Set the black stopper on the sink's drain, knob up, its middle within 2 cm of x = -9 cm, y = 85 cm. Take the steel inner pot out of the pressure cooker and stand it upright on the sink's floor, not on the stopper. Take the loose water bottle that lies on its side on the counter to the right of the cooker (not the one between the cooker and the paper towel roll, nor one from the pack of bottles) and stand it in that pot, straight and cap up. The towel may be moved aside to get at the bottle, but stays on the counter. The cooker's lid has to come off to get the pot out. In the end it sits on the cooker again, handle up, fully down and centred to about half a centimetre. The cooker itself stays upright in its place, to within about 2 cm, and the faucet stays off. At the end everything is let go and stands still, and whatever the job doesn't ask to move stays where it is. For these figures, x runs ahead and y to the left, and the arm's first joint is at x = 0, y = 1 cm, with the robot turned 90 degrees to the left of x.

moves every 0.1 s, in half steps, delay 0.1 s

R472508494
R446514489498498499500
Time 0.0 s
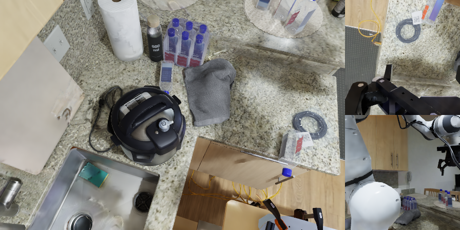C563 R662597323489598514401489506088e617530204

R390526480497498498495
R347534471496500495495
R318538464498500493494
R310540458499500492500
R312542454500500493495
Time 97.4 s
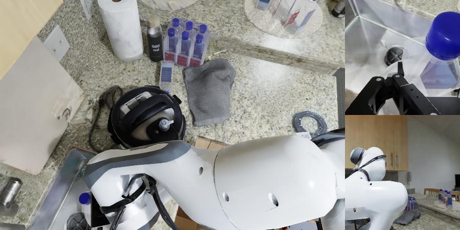C563 R440689265429569487481499598059e558570257

R530606480493490482490e497582568
R522604481494492485490e501596576
R509592484494494491490e507604580
R493572490494498498490e516610582
R476548499494500505490e522610581
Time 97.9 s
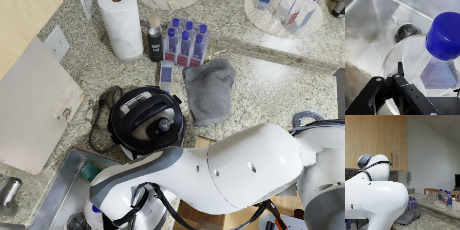C563 R446705261437575480471501596059e559581267

R459524512494506511490e530610577
R448504523495510516490e533606570
R445488527494514518490e535600561
R450478527493516520490e533588552
R456474529494516518490e529574542
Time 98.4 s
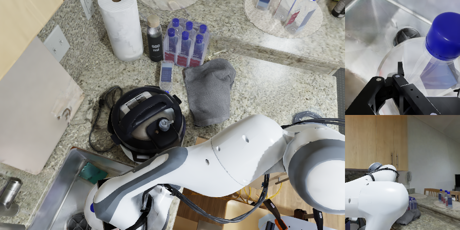C563 R441706262432571480471499596059e563594278

R463478530494514515490e521560528
R476490519493512510490e514544518
R483496512494510505490
R486500509495510504490
R487500508496508502490
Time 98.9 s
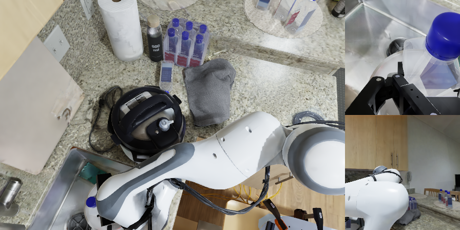C563 R438704265428567481473499596059e566599282

R487498508496508502490
R487500508496508502490
R488500506496508502490
R491502506498506503490
R494504505
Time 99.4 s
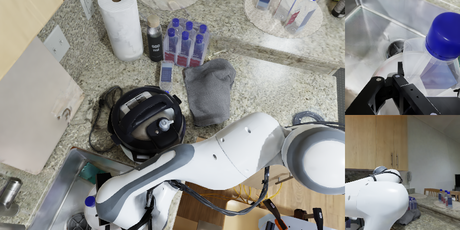C563 R436703265427566482476500597059e566601282

R496504505
R499502504
hold
R500496500
R500496497
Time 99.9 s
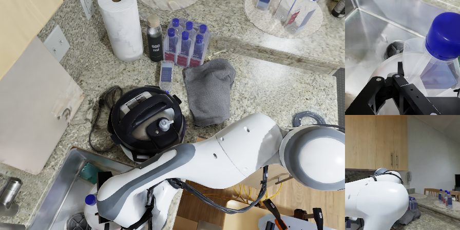C563 R436704266426565483478501598059e567603283

R501498496
hold
hold
hold
hold
hold
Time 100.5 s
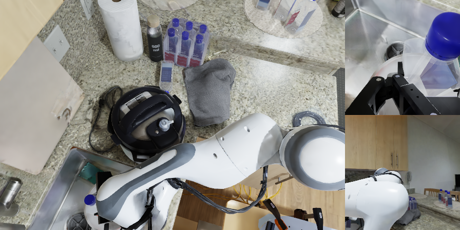C563 R435703266426565483478500597059e567604283

R503518500501502498490
R500534500
R499564502501508498490
R496592502498512499490
R492610504497512500490
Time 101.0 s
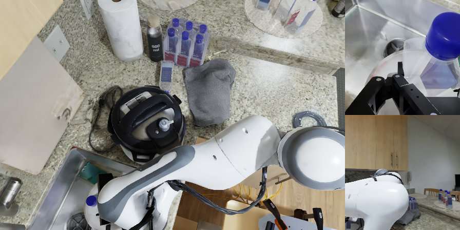C563 R437709266427566485478498598059e567609282

R488618503497510500490
R486608505496510502490e484594478
R487594508497508500490
R490572507497506500490
R490554503497506498490
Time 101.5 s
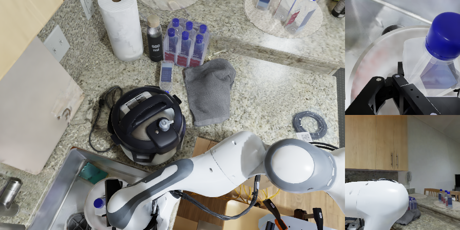C563 R437725266426566487481499598059e566623281

R488532503
R488522503
R490516503
R493514500
R496514499
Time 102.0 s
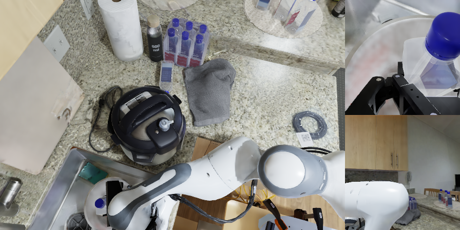C563 R436729267426566488482498598059e565626279

R497514498
R497512498
R497512498
R497512498496500499518
R497508498497500500518
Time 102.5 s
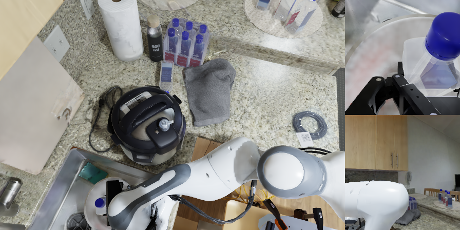C563 R436730267426566488483499599059e564627279

R498504499499498502518
R503506500500500500511
R507508500e499494502
R507510500e499494502
R510510497
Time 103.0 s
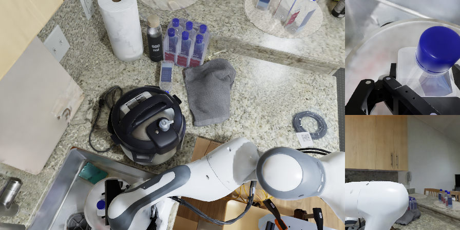C563 R434730267425565488484500599077e564627278

R511506496
R510502497
R508502499
R507502498
R504500498
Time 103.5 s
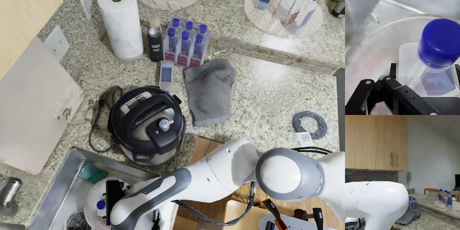C563 R435731267425566488484500599077e564626278

hold
hold
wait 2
R506486502
R515476504
R529444504
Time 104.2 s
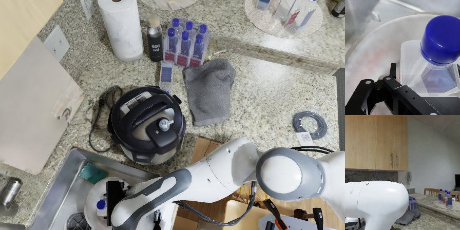C563 R436731266426566487483500599077e564625279

R542414507
R540374497500502500504
R531342486e532368534
R525324474497500500508
R522316467
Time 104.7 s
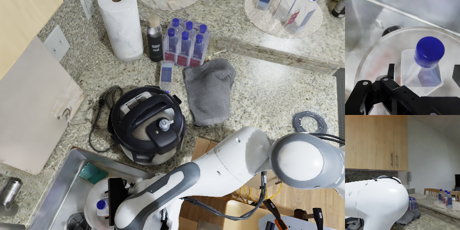C563 R440717266425565487483500599082e568614283

R523332470500500497505
R523350472
R522386481
R518414486
R513446492
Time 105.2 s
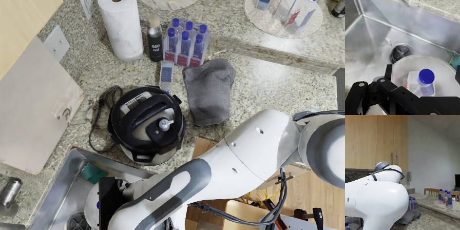C563 R441691261426566487483500598087e570592283

R508466493
R504476495
R500480497
R497480498
R495478496
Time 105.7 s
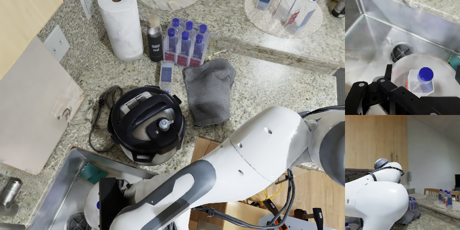C563 R444689261427567487483500599087e571587282

R494478495
R495482496
R498490499
hold
hold
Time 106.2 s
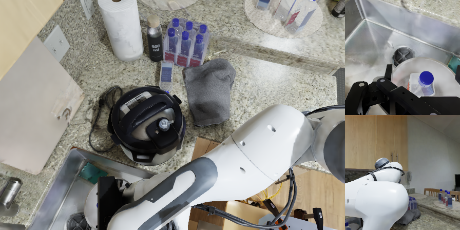C563 R443686260426566487483501599087e572586282

hold
hold
hold
hold
hold
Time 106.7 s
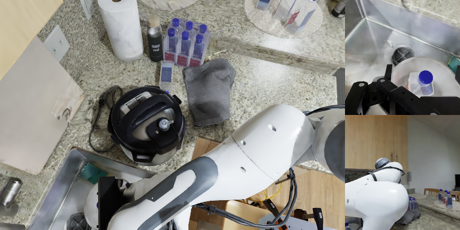C563 R443686261426566487483500598087e572586282

hold
hold
hold
hold
hold
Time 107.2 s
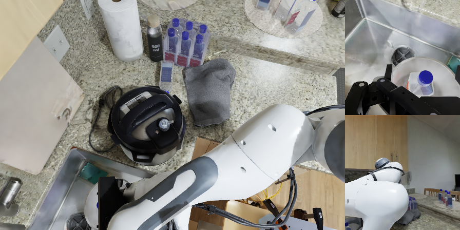C563 R443686261426566487483500598087e572586282

hold
hold
hold
hold
hold
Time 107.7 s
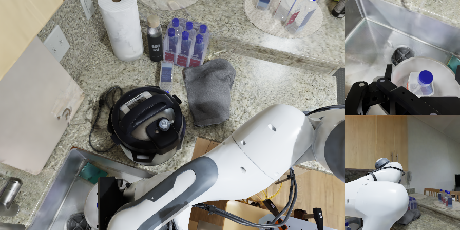C563 R443686261426566487483500598087e572586282

done
